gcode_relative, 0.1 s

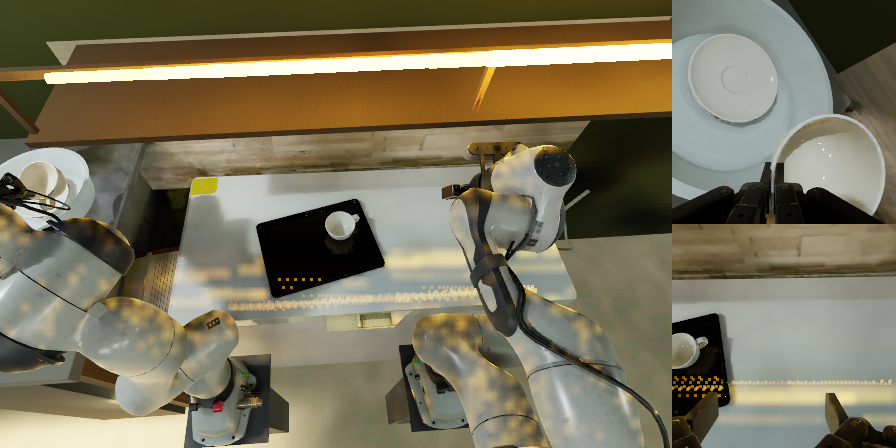R 350 -367 404, 48 1 -88, -1 -100 -2, 88. L 436 769 390, 64 -3 -76, 60 -59 53, 5. Camera -172 -8 1152, 52 -3 -85, -6 -100 0

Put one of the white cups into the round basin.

T2 G91 G1 X8.9 Y3.8 Z-0.8 A1.5 B3.5 C0.1 S0.1
